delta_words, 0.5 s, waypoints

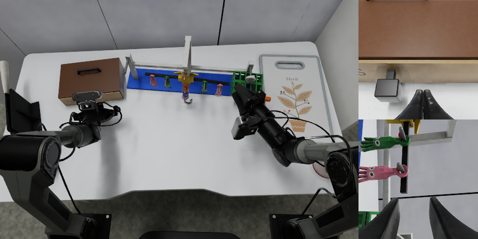R 145 667 373, -55 8 83, 5 -99 13, 29. L -317 804 407, -9 64 76, 99 0 11, 0. Camera 844, -4 92 40, 100 4 0

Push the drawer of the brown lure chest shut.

R right 22 down 3 away 7 tipnear 5 cw 6 open 30 L right 8 up 26 near 7 cw 2 tipright 2
